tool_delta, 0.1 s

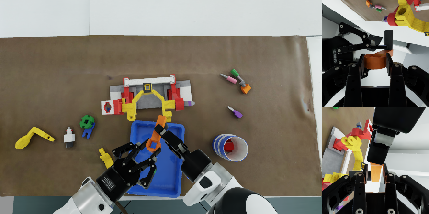R -3 518 -9, -67 37 64, -19 -92 34, 32. L -26 504 -55, 69 37 62, -73 36 58, 40. Camera 858, 0 99 12, 100 0 0

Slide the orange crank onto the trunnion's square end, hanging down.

R497500484500500500501 L500500500500500500460
